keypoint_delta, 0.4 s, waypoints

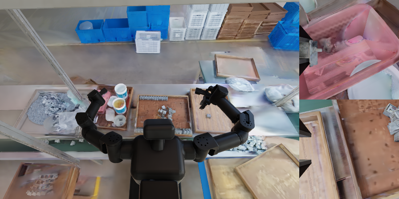R 425 1058 636, -23 97 -6, 28 13 95, 39. L -547 1153 746, -29 91 29, 70 41 -58, 25. Camera 1274, -2 83 56, 100 2 0

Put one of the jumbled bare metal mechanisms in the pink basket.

R500500500502501504499500496 L499527500493496505508505492
